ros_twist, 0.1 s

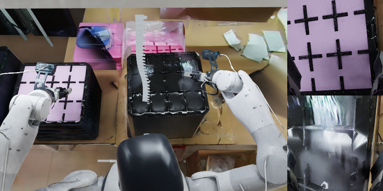R 503 -238 338, 56 38 -73, 7 -91 -41, 114. L 403 378 410, 67 3 -74, -7 -99 -11, 109. Camera -5 -4 1216, 42 1 -91, 0 -100 -1

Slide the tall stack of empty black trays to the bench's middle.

right_twist: {linear: {x: 0.002, y: 0.017, z: 0.000}, angular: {x: 0.00, y: 0.00, z: 0.00}}
right_gripper: {position: 0.108}
left_twist: {linear: {x: 0.000, y: 0.000, z: 0.000}, angular: {x: 0.00, y: 0.00, z: 0.00}}
left_gripper: {position: 0.108}
